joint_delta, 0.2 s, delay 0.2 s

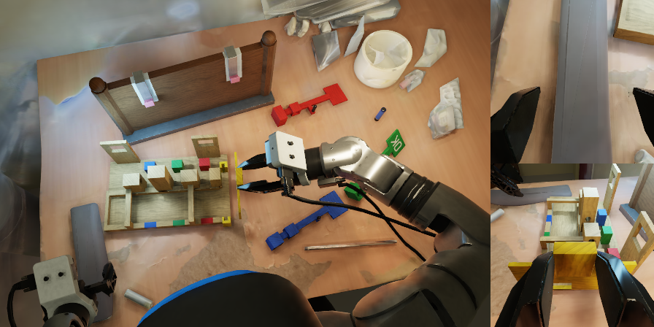R joints -21 -61 25 -9 48 2 44, 260 -86 116, 30 89 -35, 94 -33 -1, 28. L joints 7 50 14 -36 -67 60 25, 234 216 36, 65 -8 -75, -12 -99 1, 73. Camera 90 -14 687, 32 -14 -94, -40 -92 0

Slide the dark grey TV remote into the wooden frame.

R612334406403550484516472
